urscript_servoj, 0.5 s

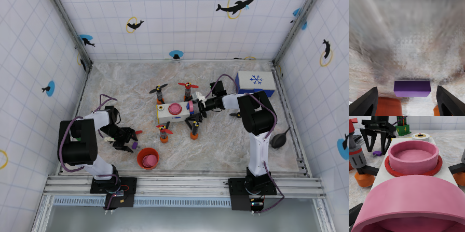R joints 18 123 68 -3 -75 -54, 349 -23 80, -16 96 -24, 99 16 -4, 91. L joints 3 92 41 -51 28 -68, 188 238 17, -14 -48 -86, 97 -26 -2, 59. Camera -172 14 950, 49 2 -87, 1 -100 -2
servoj([0.3130, 2.1394, 1.1945, -0.0581, -1.3039, -0.9454]) # right
rq_move(3) # right
servoj([0.0569, 1.5987, 0.7108, -0.8851, 0.4864, -1.1898]) # left
rq_move(91) # left

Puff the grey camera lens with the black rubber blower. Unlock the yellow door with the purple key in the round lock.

servoj([0.3124, 2.1129, 1.1544, 0.0132, -1.2653, -0.9078]) # right
rq_move(0) # right
servoj([0.0545, 1.6032, 0.7173, -0.8747, 0.4881, -1.1881]) # left
rq_move(88) # left
